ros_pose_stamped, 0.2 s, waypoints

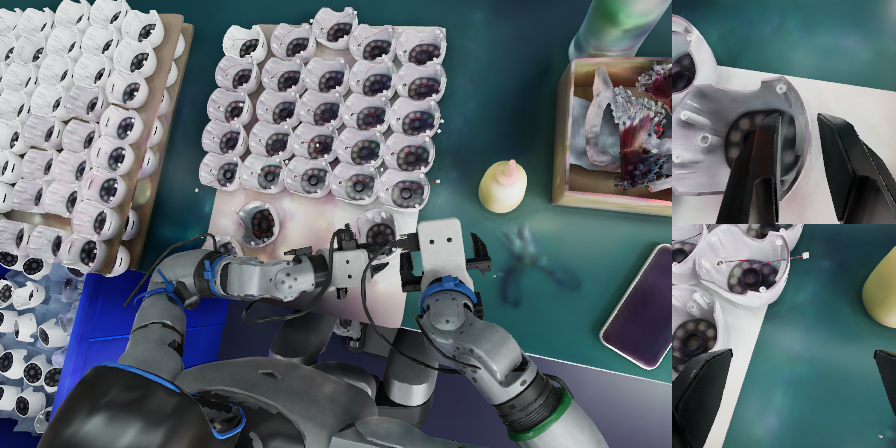R 245 -154 80, 66 18 -73, 26 -97 0, 81. L 214 -63 33, 35 -69 -64, -94 -27 -22, 20. Camera 168 -186 709, 12 29 -95, 17 -95 -27
right_pose: {position: {x: 0.2451, y: -0.1539, z: 0.0802}, orientation: {x: -0.921, y: -0.121, z: -0.367, w: 0.048}}
right_gripper: {position: 0.0807}
left_pose: {position: {x: 0.2145, y: -0.0634, z: 0.0329}, orientation: {x: 0.696, y: -0.579, z: 0.391, w: 0.167}}
left_gripper: {position: 0.0202}

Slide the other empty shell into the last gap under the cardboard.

right_pose: {position: {x: 0.2448, y: -0.1538, z: 0.0800}, orientation: {x: -0.921, y: -0.121, z: -0.366, w: 0.049}}
right_gripper: {position: 0.0814}
left_pose: {position: {x: 0.2126, y: -0.0649, z: 0.0338}, orientation: {x: 0.695, y: -0.577, z: 0.393, w: 0.170}}
left_gripper: {position: 0.0000}
